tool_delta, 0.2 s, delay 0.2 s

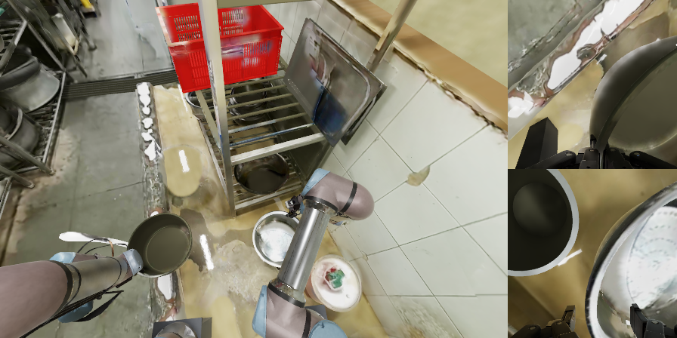R 278 1274 472, -37 93 -9, -17 -16 -97, 62. L -437 972 90, 39 92 4, 38 -20 90, 4. Camera 1432, 4 85 53, 100 -4 0

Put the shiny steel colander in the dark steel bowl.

R505507511496500507501 L500500500500500500496
